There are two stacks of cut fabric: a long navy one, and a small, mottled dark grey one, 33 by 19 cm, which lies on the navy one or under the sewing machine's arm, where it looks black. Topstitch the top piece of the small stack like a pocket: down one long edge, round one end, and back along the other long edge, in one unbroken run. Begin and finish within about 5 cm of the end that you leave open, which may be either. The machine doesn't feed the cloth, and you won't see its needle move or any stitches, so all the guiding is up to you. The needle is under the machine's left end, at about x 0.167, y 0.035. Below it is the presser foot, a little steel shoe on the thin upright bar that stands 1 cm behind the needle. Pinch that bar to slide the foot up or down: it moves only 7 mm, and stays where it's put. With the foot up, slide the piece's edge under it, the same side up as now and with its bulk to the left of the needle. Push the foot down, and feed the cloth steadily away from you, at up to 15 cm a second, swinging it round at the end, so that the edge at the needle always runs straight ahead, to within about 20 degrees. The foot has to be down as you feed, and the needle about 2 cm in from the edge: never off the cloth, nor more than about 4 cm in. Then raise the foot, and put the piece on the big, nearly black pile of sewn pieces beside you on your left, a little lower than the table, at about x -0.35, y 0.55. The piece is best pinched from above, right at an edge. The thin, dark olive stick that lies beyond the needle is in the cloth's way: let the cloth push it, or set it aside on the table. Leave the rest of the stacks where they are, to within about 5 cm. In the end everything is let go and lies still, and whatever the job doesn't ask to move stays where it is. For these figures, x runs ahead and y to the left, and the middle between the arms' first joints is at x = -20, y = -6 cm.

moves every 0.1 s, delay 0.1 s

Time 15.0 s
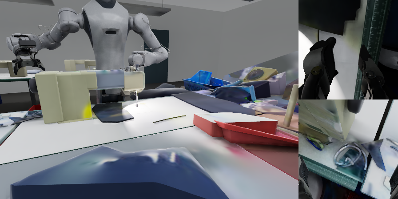C516 R347519453556559442428499430121e314472567 L455565503468592476454507588030e521500580

L470506489503501492500
L471505490503501493500
L480504492502500494500
L484504493501500496500
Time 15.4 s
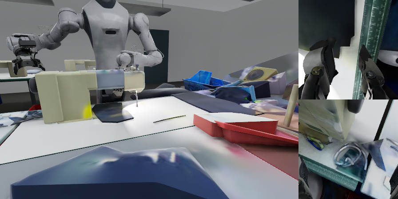C516 R347519453556559442428499430121e314472567 L444567499478596480455508589030e509506570

L488505494501500497500
L490504495
L492503496501500498500e497498485
L494503496e500497484
